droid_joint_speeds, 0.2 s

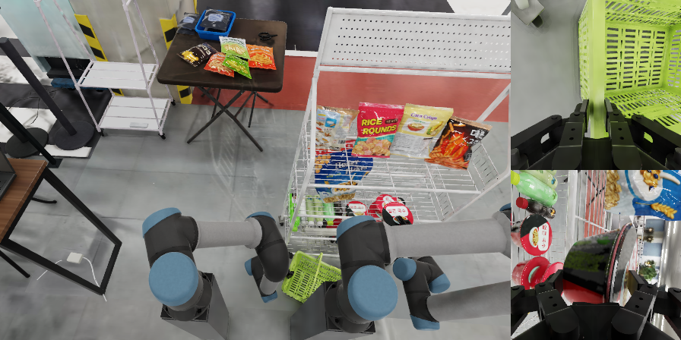R joints -269 -20 131 -178 -22 155, 369 -554 712, 92 17 -35, 34 7 94, 70. L joints -244 40 53 -198 -106 -43, 256 -135 189, -15 -35 -93, -36 -85 38, 17. Camera -165 48 1849, 56 2 -83, 6 -100 2

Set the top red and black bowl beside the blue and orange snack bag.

[0.08, 0.06, -0.04, -0.28, 0.02, 0.27, 0.64, 0.00, 0.00, 0.00, 0.00, 0.00, 0.00, 1.00]
